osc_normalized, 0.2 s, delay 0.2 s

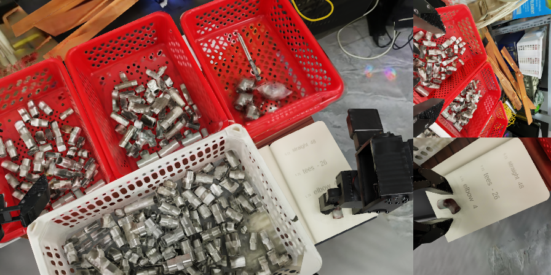R 239 -255 37, -7 -2 -100, -17 -98 4, 21. L 382 322 183, 79 -26 -56, -31 -95 0, 82. Camera 164 31 806, 33 -5 -94, -16 -99 0

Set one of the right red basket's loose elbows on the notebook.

[0.006, -0.001, 0.004, 0.000, 0.000, 0.000, 0.06, 0.000, 0.000, 0.000, 0.000, 0.000, 0.000, -1.00]
